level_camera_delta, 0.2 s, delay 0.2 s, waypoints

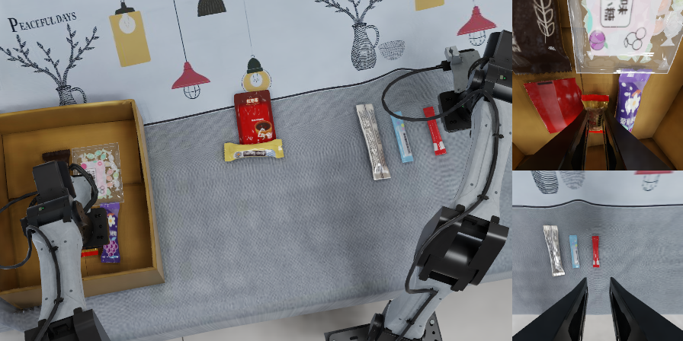R 355 1271 407, -3 99 16, 98 0 20, 32. L -309 1366 207, -1 100 5, 99 0 14, 21. Camera 1419, 0 97 23, 100 0 0

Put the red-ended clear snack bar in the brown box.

R500500500500500500501 L495497503504500501497
